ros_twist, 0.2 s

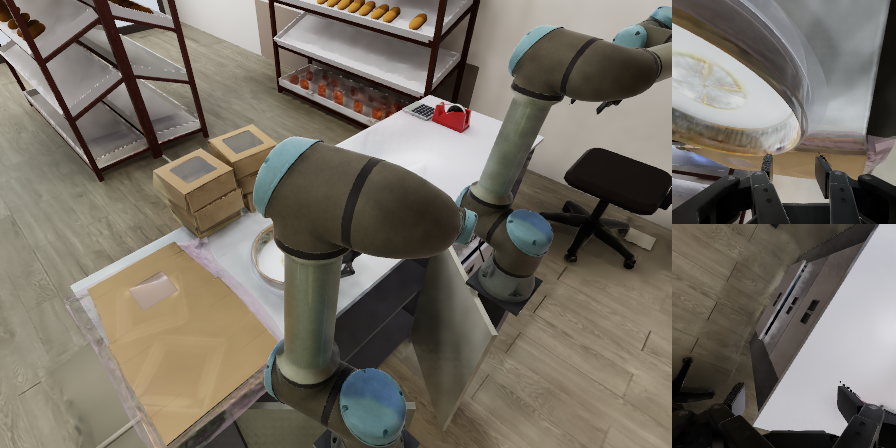R 113 -891 689, 31 -6 -95, 83 50 24, 88. L 353 121 500, 37 74 -56, -93 34 -17, 45. Camera -142 542 1275, 51 -52 -68, -71 -70 0

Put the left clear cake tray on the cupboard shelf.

right_twist: {linear: {x: 0.000, y: 0.000, z: 0.000}, angular: {x: 0.00, y: 0.00, z: 0.00}}
right_gripper: {position: 0.088}
left_twist: {linear: {x: 0.000, y: -0.003, z: -0.054}, angular: {x: -0.01, y: 0.01, z: 0.00}}
left_gripper: {position: 0.044}
